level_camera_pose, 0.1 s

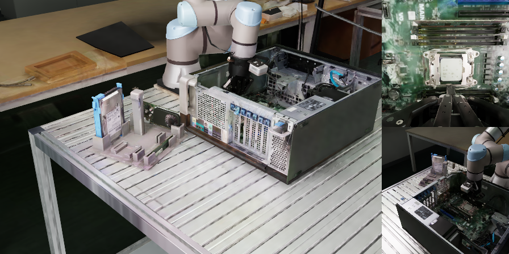R 142 642 1361, -8 99 7, -74 -1 -68, 1. Camera 694, 0 47 88, 100 0 0
R536661590492599507426499432001

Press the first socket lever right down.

R536662590492599507426499432000
